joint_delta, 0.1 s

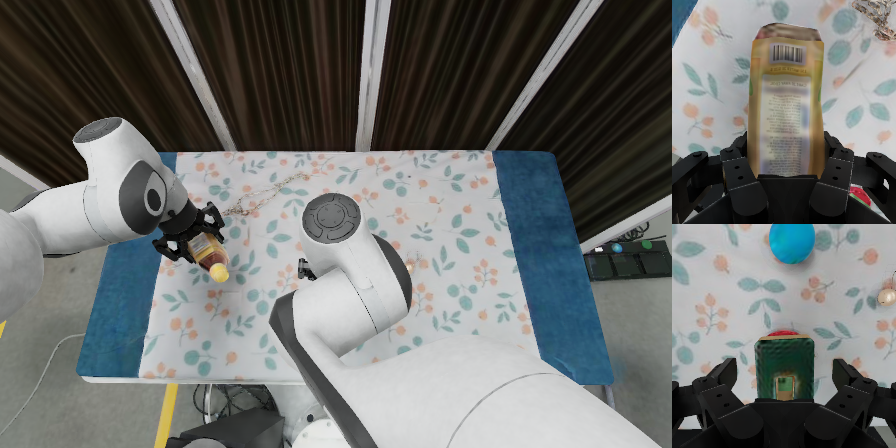R joints 7 4 28 -139 -4 144 -13, 407 32 153, 3 0 -100, 11 -99 0, 85. L joints 25 6 -13 -137 -8 129 -77, 436 324 136, -19 -18 -97, 76 -64 -3, 57. Camera 231 -10 864, 38 8 -92, 15 -99 -3

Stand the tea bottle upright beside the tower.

R491570481582470463480501 L517538499566430344558460
